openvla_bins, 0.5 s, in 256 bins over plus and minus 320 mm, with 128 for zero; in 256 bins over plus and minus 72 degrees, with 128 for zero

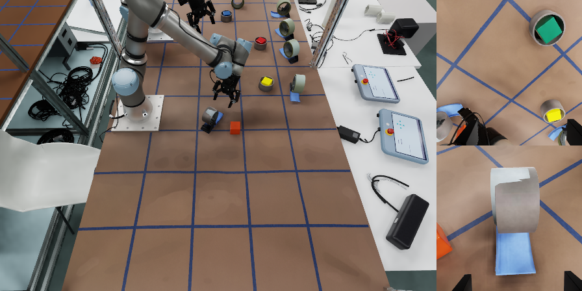R 17 -216 1197, -35 84 42, -82 -49 30, 88. L -55 -579 1135, 35 66 66, 72 -64 26, 88. Camera 989, -1 -50 -86

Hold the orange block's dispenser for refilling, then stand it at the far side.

124 137 132 128 128 127 255 128 128 128 128 128 128 254
